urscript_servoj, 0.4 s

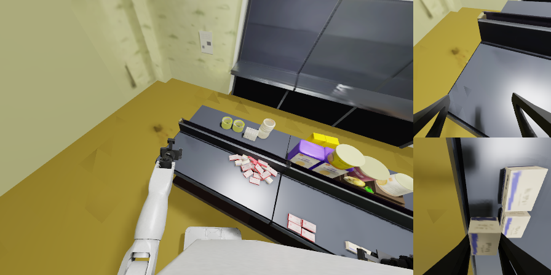R joints -5 -83 89 68 -24 1 12, 32 -772 54, -8 -15 -99, 90 -44 -1, 36. L joints -4 8 0 -88 0 32 0, 605 295 177, 79 7 -61, -2 -99 -14, 89. Torso joints -76. Base. Camera 158 60 955, 58 1 -82, 2 -100 0
servoj([-0.0819, -1.4451, 1.5478, 1.1917, -0.4241, 0.0088, 0.2036]) # right
rq_move(153) # right
servoj([-0.0766, 0.1420, 0.0013, -1.5392, -0.0041, 0.5568, 0.0070]) # left
rq_move(3) # left
set_torso([-0.076])
set_base([0.000, 0.000, 0.0000])

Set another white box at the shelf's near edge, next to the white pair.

servoj([-0.0805, -1.4346, 1.5478, 1.1688, -0.4074, 0.0120, 0.1987]) # right
rq_move(162) # right
set_base([0.000, 0.000, 0.0005])
